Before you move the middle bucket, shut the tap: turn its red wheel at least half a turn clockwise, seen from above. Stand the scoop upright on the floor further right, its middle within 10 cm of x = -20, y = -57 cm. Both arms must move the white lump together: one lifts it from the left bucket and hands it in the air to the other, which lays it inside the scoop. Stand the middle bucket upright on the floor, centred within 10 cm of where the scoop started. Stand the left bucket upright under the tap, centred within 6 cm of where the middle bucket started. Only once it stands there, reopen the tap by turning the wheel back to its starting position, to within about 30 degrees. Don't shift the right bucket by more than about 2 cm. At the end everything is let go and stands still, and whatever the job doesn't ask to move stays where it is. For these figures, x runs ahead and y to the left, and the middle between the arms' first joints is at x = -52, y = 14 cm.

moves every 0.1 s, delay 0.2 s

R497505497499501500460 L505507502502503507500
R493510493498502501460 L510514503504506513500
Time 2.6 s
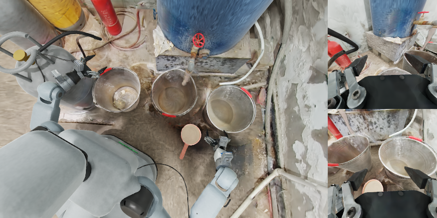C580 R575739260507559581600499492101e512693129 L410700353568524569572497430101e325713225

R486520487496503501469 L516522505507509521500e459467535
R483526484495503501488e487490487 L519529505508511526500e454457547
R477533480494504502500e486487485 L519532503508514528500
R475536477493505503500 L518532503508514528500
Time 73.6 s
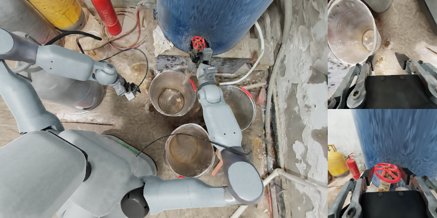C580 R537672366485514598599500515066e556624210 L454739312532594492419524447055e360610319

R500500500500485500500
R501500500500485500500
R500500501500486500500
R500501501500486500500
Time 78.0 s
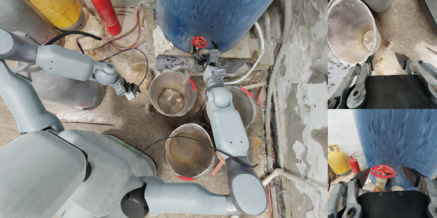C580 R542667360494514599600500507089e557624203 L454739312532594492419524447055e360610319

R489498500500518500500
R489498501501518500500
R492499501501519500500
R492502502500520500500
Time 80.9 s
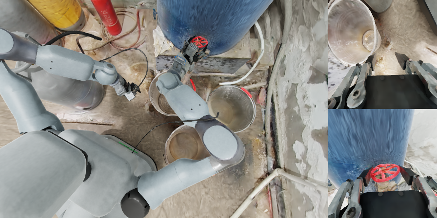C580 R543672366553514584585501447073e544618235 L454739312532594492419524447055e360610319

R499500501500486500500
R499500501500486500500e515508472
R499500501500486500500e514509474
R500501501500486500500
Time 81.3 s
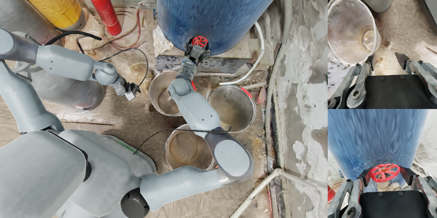C580 R542672367534514593594500465073e550620224 L454739312532594492419524447055e360610319

R500501501500486500500
R500501501500486500500
R499500501500486500500
R500500501500486500500
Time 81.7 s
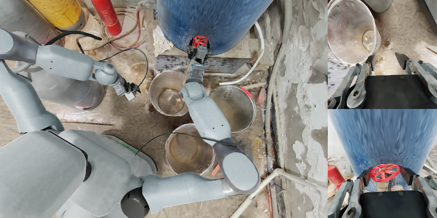C580 R541672368514514598599500485073e554623216 L454739312532594492419524447055e360610319

R500500501500486500500
R500500501500486500500
R499500501500486500500
R499500501500486500500
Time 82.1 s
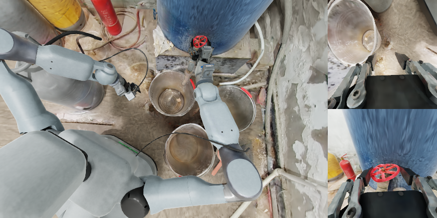C580 R540672368494514599600500506073e556625212 L454739312532594492419524447055e360610319

R499500501500486500500
R499500501501486500500
R500500500501486500500
R500500500500486500500
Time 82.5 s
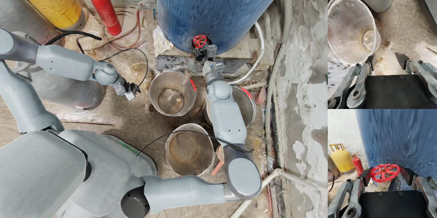C580 R539672369474514595596500527073e556627213 L454739312532594492419524447055e360610319

R499500500500486500500
R499500500500486500500
R499500500500486500500
R499500500500486500500
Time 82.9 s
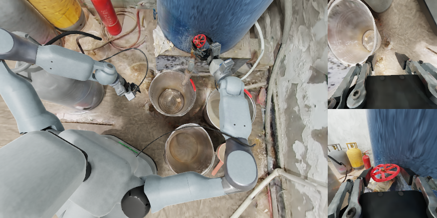C580 R537672368455514588589500546073e556631219 L454739312532594492419524447055e360610319

R499500500500486500500
R499500500500486500500
R499500499501486500500
R499500499501488500500
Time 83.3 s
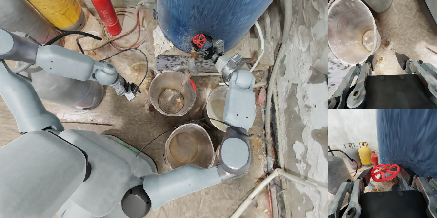C580 R536672368438514577578500563073e553636229 L454739312532594492419524447055e360610319

R500500499500490500500
R500500499500494500500
hold
hold
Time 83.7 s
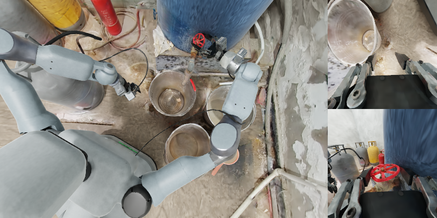C580 R535672368428514568568501573073e549642239 L454739312532594492419524447055e360610319

hold
hold
R500500500500500500514
R500500500500500500511
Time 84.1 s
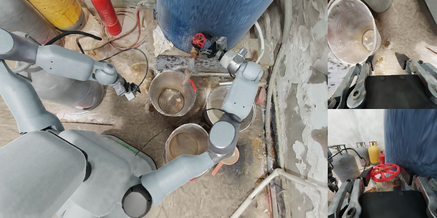C580 R535672368427514567568501573073e548642240 L454739312532594492419524447055e360610319

R500500500500500500508
hold
hold
hold
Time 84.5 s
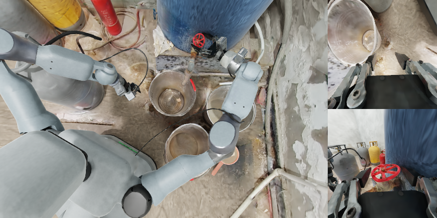C580 R535672368427514567568501573084e548642240 L454739312532594492419524447055e360610319

hold
R507498494
R513496487
R521493478
R524491473
R520493477
R515494482
